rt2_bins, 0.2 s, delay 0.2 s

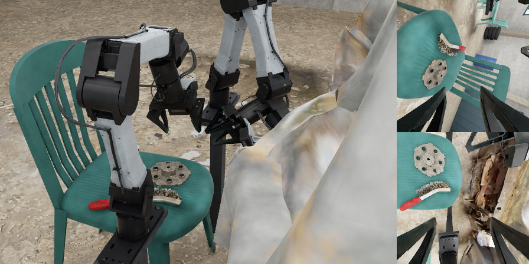R 20 -59 663, 18 18 -97, 98 6 19, 82. L 56 83 560, -70 -57 -44, -23 -40 89, 53. Camera 415 -1039 1296, -29 80 -52, 94 34 0

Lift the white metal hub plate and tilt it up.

0 118 140 115 123 129 149 42 123 127 119 116 142 115 121
